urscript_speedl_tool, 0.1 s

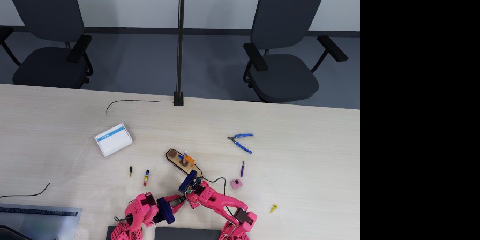R 76 841 199, -1 100 2, 88 0 48, 19. L 24 860 219, 79 43 44, 49 0 -87, 19. Camera 878, 2 82 57, 100 -3 0

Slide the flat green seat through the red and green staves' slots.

speedl(in_tool([0.031, 0.000, -0.013, 0.00, 0.00, 0.00]), a=5) # right
rq_move(216) # right
speedl(in_tool([0.000, 0.000, 0.000, 0.00, 0.00, 0.00]), a=5) # left
rq_move(255) # left
